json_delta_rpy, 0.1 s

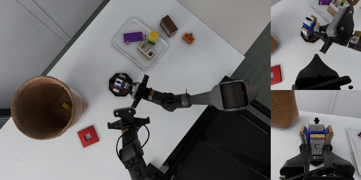R 412 6 82, 84 25 -47, 28 -96 -1, 26. L 332 96 180, 39 -35 -85, -68 -73 -1, 0. Camera 335 44 938, 5 -6 -100, -77 -64 0

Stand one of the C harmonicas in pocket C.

{"right": {"position": {"x": 0.7, "y": 0.0, "z": -1.9}, "grip": 0.00}}
